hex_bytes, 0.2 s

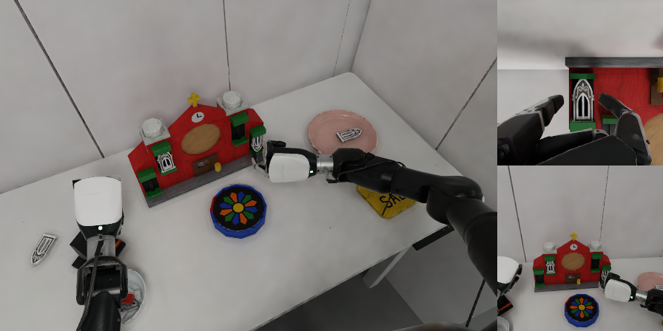R 42 730 589, -43 34 84, -89 0 -45, 45, tips -10 117 178, -8 184 179, -9 118 108, -35 125 113, -59 129 105. L -297 662 415, -23 77 59, 5 -60 80, 8, tips 6 134 177, 6 164 175, 12 122 112, 39 125 116, 64 129 106. Camera 789, 0 80 60, 100 0 0

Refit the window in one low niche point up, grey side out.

7EC8078417FE8027F87DF800800800800800800800800800800800800800800800800800800800800800F12800800800800800800800800800800800800800800800
